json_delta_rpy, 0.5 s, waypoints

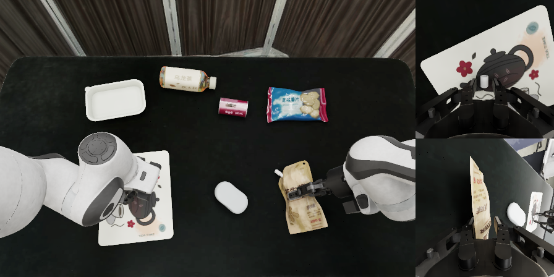R 318 -256 51, -14 63 -76, -17 74 65, 37. L 328 201 24, 0 0 -100, -97 26 0, 33. Camera 157 -9 857, 37 2 -93, 5 -100 0

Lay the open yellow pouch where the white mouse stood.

{"right": {"position": {"x": 4.1, "y": -20.5, "z": -1.8}, "rotation": {"roll": 0.0, "pitch": 0.0, "yaw": 0.3}, "grip": 1.00}, "left": {"position": {"x": -0.3, "y": -0.2, "z": 36.6}, "rotation": {"roll": -0.1, "pitch": 0.0, "yaw": 0.0}, "grip": 0.50}}
